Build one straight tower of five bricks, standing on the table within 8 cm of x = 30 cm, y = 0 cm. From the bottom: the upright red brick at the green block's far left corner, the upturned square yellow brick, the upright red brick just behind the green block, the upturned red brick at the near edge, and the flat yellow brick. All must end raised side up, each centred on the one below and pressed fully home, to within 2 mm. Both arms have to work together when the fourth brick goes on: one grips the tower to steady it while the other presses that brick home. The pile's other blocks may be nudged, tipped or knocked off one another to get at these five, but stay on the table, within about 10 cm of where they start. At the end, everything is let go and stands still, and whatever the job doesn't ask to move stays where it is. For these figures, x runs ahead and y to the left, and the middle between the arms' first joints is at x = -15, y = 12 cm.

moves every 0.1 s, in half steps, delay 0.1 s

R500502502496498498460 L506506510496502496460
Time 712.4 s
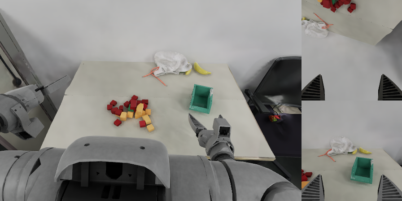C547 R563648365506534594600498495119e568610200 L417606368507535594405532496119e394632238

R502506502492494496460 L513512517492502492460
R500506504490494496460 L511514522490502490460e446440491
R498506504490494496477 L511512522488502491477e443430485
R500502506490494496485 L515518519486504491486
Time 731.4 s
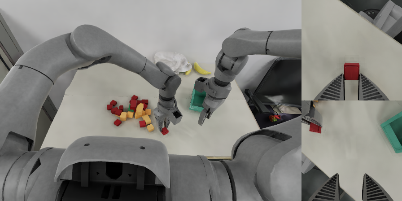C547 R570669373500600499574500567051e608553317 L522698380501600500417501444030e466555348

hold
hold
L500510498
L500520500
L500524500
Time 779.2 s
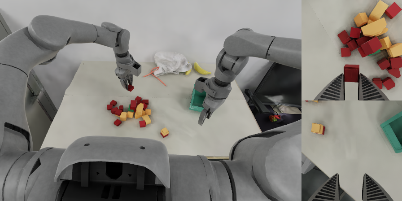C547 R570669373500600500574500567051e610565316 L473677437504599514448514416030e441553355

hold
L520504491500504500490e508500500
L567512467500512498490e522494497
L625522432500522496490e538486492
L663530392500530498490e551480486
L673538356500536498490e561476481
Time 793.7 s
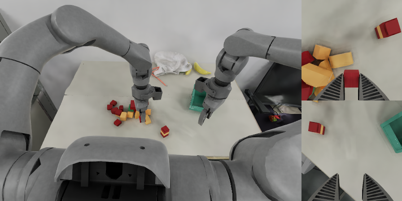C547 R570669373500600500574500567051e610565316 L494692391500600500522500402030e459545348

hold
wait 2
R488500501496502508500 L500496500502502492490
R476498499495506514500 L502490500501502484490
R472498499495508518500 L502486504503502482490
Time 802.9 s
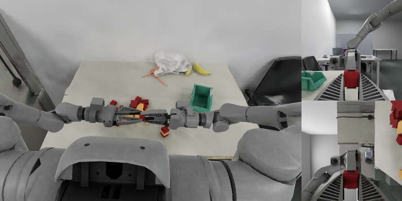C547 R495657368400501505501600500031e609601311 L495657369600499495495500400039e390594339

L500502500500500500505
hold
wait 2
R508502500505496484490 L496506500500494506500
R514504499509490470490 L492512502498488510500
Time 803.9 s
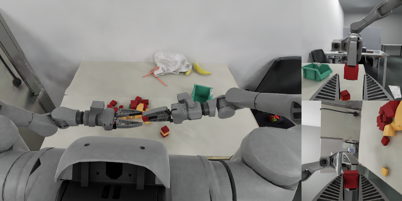C547 R499659369404527499527596507031e612592310 L495662369600507506506498400051e385589336

R518506501507490478490 L506520500498492506500
R516508501507492478490 L508520500498492506500
R520514501507492474490 L512526499496490508500
R518508501507490476490 L514526497496492508500
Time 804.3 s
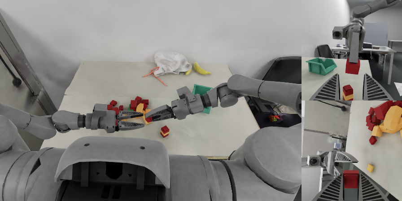C547 R503661370410544495543589514031e612587312 L497666370598512513513498401051e384588335

R518508501507490478490e497488512 L514524497498492506500
R516510501507492478490e497490512 L514526497498492506500
R518514499505492478490 L516530495496492508500
R514508499503494484490 L514522495498494506500
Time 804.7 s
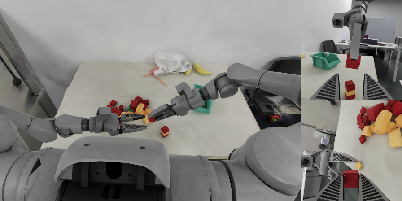C547 R506663370419558492556580521031e612584314 L500671370597517519520497402051e384588334

R512508501503494484490 L514520495498496504500
R516512501505494480490 L516524495498494506500
R518514499505492478490 L518528495498494506500
R514510499505492482490 L516522495498494504500
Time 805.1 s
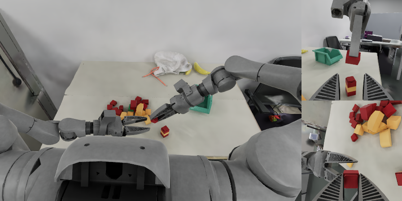C547 R509666371428568491565572526031e610581317 L502675370595520524525497403051e384589335

R514512499505494482490 L516522495498494506500
R518514499505494480490 L518522495498494506500
R518514501505492478490 L520524495498494506500
R514512501503492484490 L516520495498496504500
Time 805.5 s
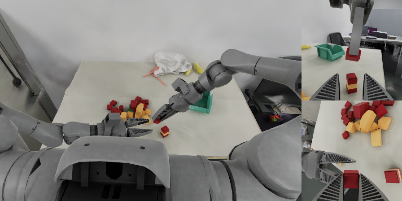C547 R512668372438578492573561531031e609577320 L505679371593524528530497405051e385590336

R514512501503492484490 L516520495498496504500
R520518503505494478490 L518524497498494506500
R520516503507492476490 L522526495496494506500
R514510503505492484490 L518520495498496504500
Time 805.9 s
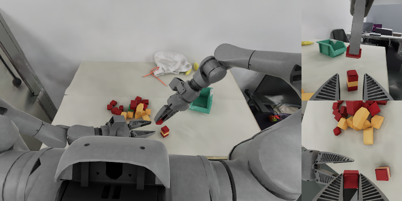C547 R515671373449586491579550536031e606574324 L509683371591528532534497406051e387591337

R512512505505494484490 L516520495498494506500
R518518503505494478490 L518524497498494506500
R516516505507492478490 L522524495498494506500
R510510506505494484490 L516520495498494506500
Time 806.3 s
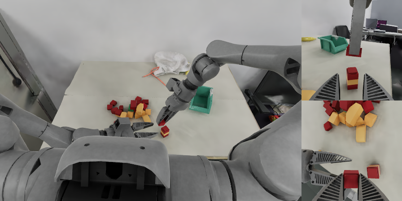C547 R518674373460591492582540540031e603571328 L511687371588531535538497408051e390593339

R510512506505494482490 L518520495498494506500
R514516507507494478490 L518520499498494506500
R514516507507492478490e475492523 L520522497496494506500
R510512506505494484490e483498517 L514518499496494504500
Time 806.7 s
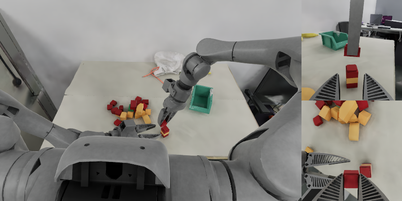C547 R521677374475597494585525546031e598567332 L515691371585535540543498410051e393595341

R508514500503494486490 L512516497498494504500
R510516500505494482490 L512518499498492506500
R510518502505494482490 L514518499496494506500
R508512506505494484490 L512516497496494504500
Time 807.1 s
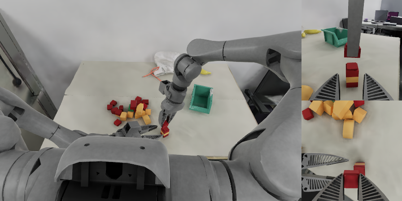C547 R522680374486599496586514550030e594566336 L518694372581538544548499412051e396597342

R508508504503496488490 L508510500
R506508506504498492490 L506508496498498504500
R506510506 L502508500
R506512504502500496490 L502504502500498502500
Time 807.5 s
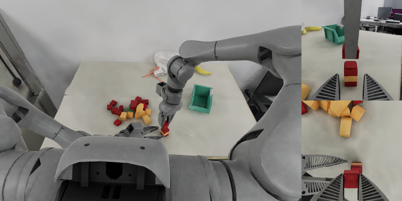C547 R523681375493600498585507552030e590564339 L519696372579541545550499413051e398598343

R508514502 L502504504
R508514502500498496490 L502506500498496502500
R508514504 L500508500
R510512502502498496490 L502506498
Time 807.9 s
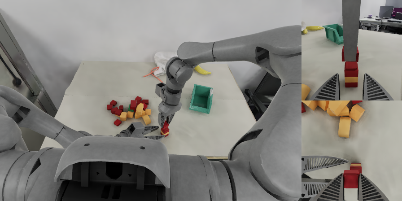C547 R523683375495600499585505553030e589565339 L520696372578541546551499414051e399598344

R510512500 L500506500500498502500
R508512502502500496490 L500506502
R508512502 L502504500
R506510500 L502504500498498502500
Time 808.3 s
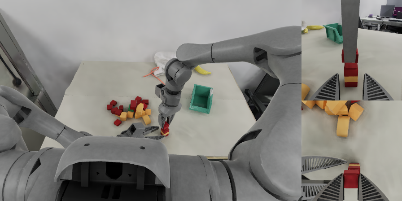C547 R524684376496600499585503553030e588565340 L520696373578542547552500415051e399598344

R506510500500500496490 L500504500
R508510500 L500502500
R506508500 L500504502
R506508502 L500504502
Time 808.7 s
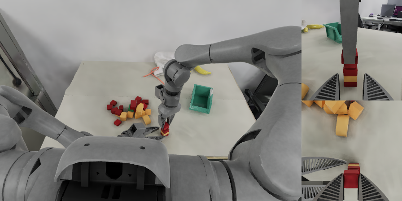C547 R524685376498600499584502554030e587566340 L520697372577543547553499415051e400598344

R508510502502500496490 L500504500500498502500
R508510502
R506510500 L502504498
R506510498 L502504500498498502500
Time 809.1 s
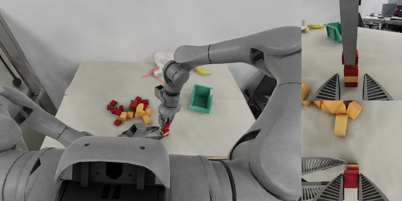C547 R525686376499600500584501554030e587566341 L521697373576543548553500415051e400598344

R506508500 L500504500
R506506502
R506506502
R506506502
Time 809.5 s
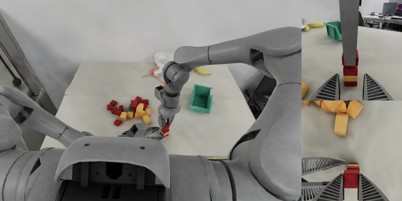C547 R525687376499600500585501553030e587566341 L521698373576544548554500416051e401599345

R506504502
R504502502
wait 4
R502502500 L504504506
R502504502 L510506510
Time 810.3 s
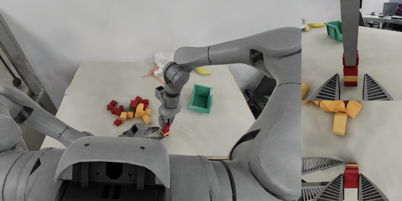C547 R525687376499600500584501553030e587566341 L521698373576544549554500416051e401599345

R500504500 L510508506
R500504500 L510508502
L510508502
R500504500 L510508502
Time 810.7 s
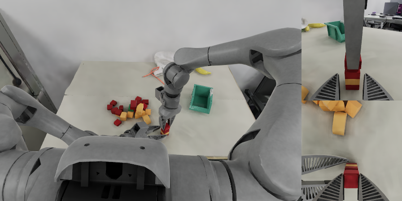C547 R526688376500600500584500554030e587567341 L523698375575544549555500416051e402599346

L508508500
L506508500
L506508500
L508506502
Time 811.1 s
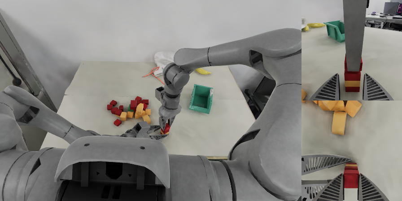C547 R526689376500600500584500554030e587567341 L524699376575544549554500416051e404600346

L508504500
L506506500
L504506498
L504504498
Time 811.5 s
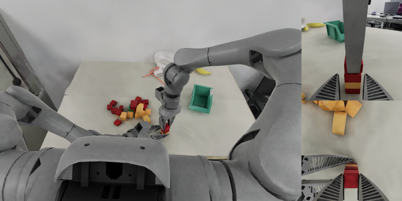C547 R526689376499600500584500554030e587567341 L525700377575544549554500416051e405601346

L504504498
L504506500
L504506498
L504506498
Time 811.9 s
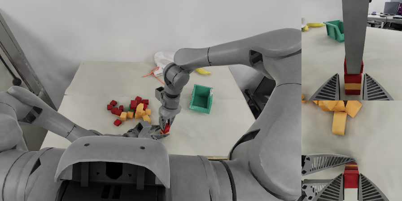C547 R526689376499600500584500554030e587567341 L526700377575544549554500416051e406601347

L506504500
L506504500
L504504498
L504506498
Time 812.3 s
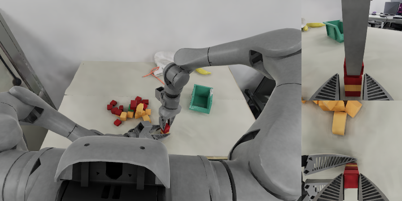C547 R526689376499600500584500554030e587567341 L527701378575544549554500416051e407601347

L504506498
L504504498
L502502496500502500460
L502502496500502500460
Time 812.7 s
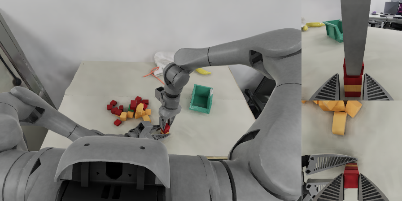C547 R526689376499600500584500554030e587567341 L527701378575544549554500416044e407602347

L500504496500502500464
L500502498500502500465
L500502498500500500465
L500502496
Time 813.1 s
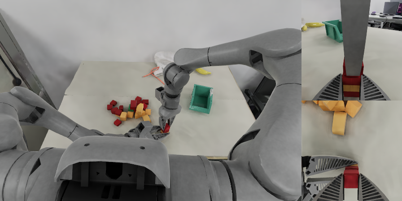C547 R526689376499600500584500554030e587567341 L527701378576544549554500416036e407602347

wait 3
R498500502500502498490
R498500504500508498490
R498498500500506500490
hold
hold
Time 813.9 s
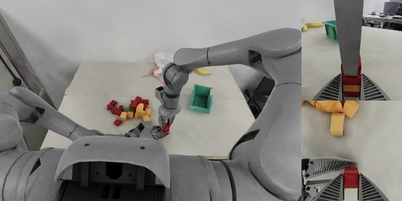C547 R526689376500600500586500551030e587567341 L527701378576544549554500416036e407602347

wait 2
R500500500
hold
R500502500
hold
R500504500
R500504500
R500504500
R502506498
R502506500
R502506500
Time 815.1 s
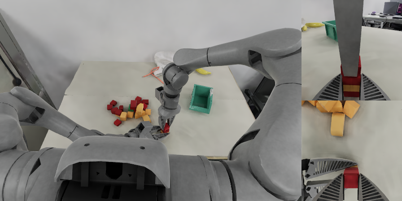C547 R525689376500600500586500551030e587567341 L527701378576544549554500416036e407602347

R500506498
R500506500
R502508500
R502508500
R502506500
R500504500
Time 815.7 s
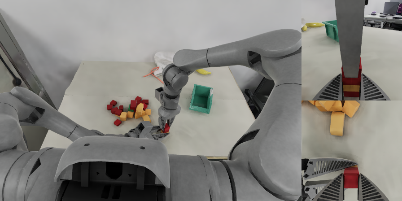C547 R526690376500600500586500551030e587568341 L527701378576544549554500416036e407602347

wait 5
R500502500
hold
R500504500
R500504500
R500504500
hold
R500502500500500500522 L500502500500500500517
R500498500500500500522 L500502500500500500517
R500498500500500500520 L500502498500502500516
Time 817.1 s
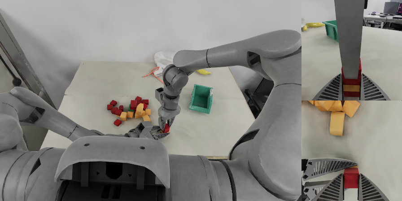C547 R526691376500600500586500551039e586568341 L527701378576544549554500416042e407602347

hold
R500490500 L492490498
R500484500 L484486493
R500478498 L479484487
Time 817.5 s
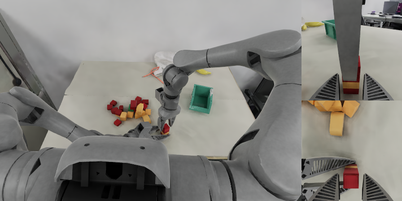C547 R526690377500600501586500551050e587568341 L526701377576544548554500416051e406601347

R500482496 L486486495
R500482496 L484486497
R500478496 L480484493
R500476496 L478482491
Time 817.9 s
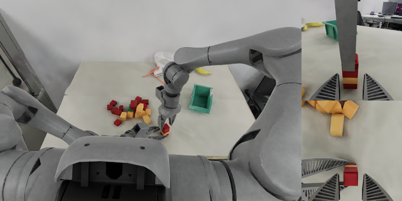C547 R526688377500600501586500551050e587566341 L523700374576544548553500415051e403600346

R498482498 L486486497
R502480498 L484488497500500504500
R506476496 L478486495498504508500
R506474496 L474482497498504510500
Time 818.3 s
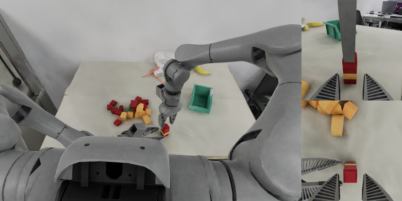C547 R526685377500600500586500551050e587565340 L520698372576545547553500415051e400597345

R506474496 L474482499498504508500
R506480498 L482486499498504506500
R512482497498496500500 L480488501498504510500
R518482495 L476490497497508514500
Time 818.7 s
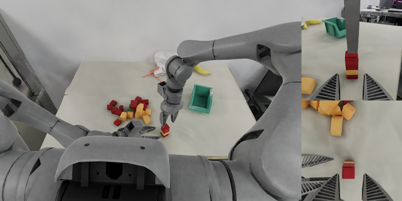C547 R528681376500600500586500551050e589562339 L514695370574551544550503413051e395588344

R520480499500494500500 L474488497497510516500
R518480499502494500500 L474486501497508514500
R516482497500494500500 L474486501497506514500
R516482499 L472488499499506514500
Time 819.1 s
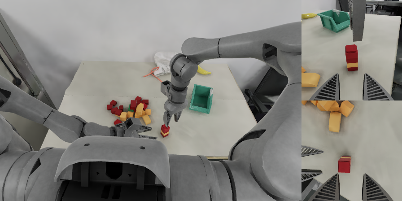C547 R532679375500600499585500553050e591561337 L509694369570560538544505410051e393578344

R518484501500494500500 L472490497499508514500
R518484503502494500500 L472490497497508514500
R512486499 L480490501496506510500
R512486499 L480490499498506510500
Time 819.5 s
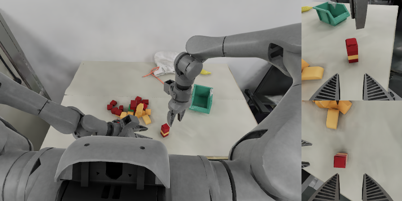C547 R536677375501600499583500556050e593561335 L503693368566568533538508408051e391570342

R514486499500496502500 L474494495499506512500
R516486499500494500500 L472494495497508512500
R516486497 L472492497497508512500
R514486499502496500500 L474492499499506512500
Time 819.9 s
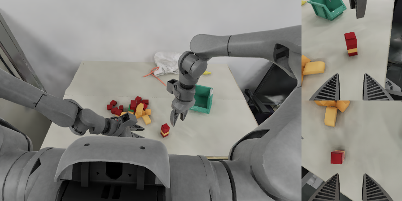C547 R539676375501600499582500557050e596561334 L498692366561574528533509406051e391563341

R514486499502494502500 L476492495497506512500
R514486499 L474496493497506512500
R516486497500496500500e506486490 L472494495497506512500
R516486499e504482492 L472496493497508512500
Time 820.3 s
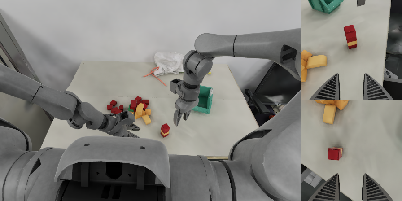C547 R542675374500600500581500559050e598561332 L493692366556579525529510405051e391557340

R518486501500494500500 L474494495497508512500
R518488499500494500500 L474496493497506512500
R518486497 L472496493497508514500e502478494
R516484497500494500500e506480490 L472498491497508514500
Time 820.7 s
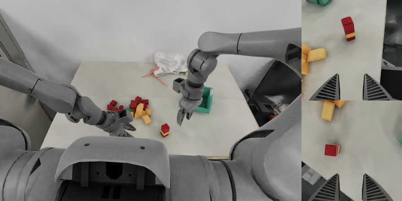C547 R546673374500600500579500561050e599560330 L486691364549585520522510403051e392550339

R516482499500494500500e504476490 L472496495497506512500
R516484501 L476496493496506510500
R514482499502494500500 L476498495497506512500
R514480495500492500500 L472500493497508514500
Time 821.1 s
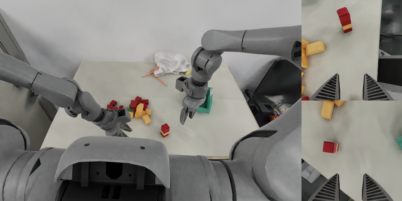C547 R549671374500600500578500563050e600557328 L481691363543589516517510402051e393547338

R512476497500492500500e500472490 L472498495497508516500
R512478499500494500500e498464492 L474498497497508514500
R504478508 L482500499496506510500
R500486506 L484500499496506510500
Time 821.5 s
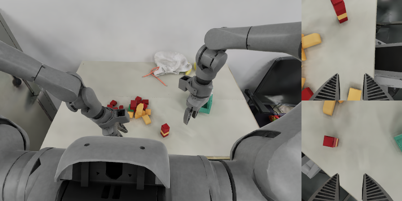C547 R552668373500600499575501567050e601554326 L475691362534593512510509401051e398542340

R500494502 L482500497497506512500
Re492472498 L482500497499506512500
Re488466499 L484500495498506510500
R496490510 L486500495496506510500
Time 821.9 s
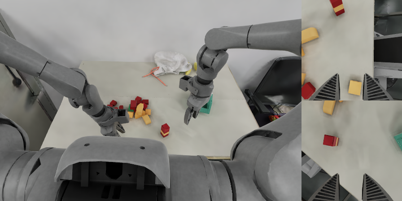C547 R553668373500600498575501566050e601551325 L471692361527596509505508400051e402539341

R496492506 L488500497496504508500
L494500498
Re488472499 L494502498498502506500
Re488468499 L494502496496504508500
